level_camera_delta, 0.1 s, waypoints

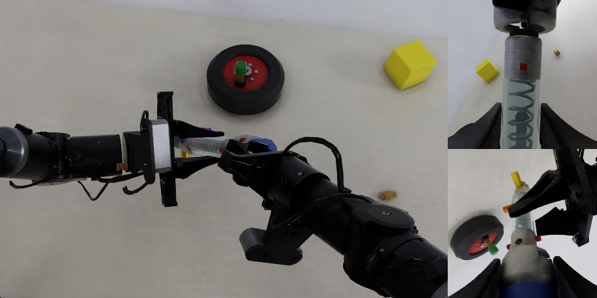R 33 517 278, -47 54 70, -80 -60 -7, 44. L -14 576 324, 94 26 22, 2 59 -80, 30. Camera 722, 0 87 49, 100 0 0

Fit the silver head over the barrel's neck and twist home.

R503501501500501500456 L499500501500500500470
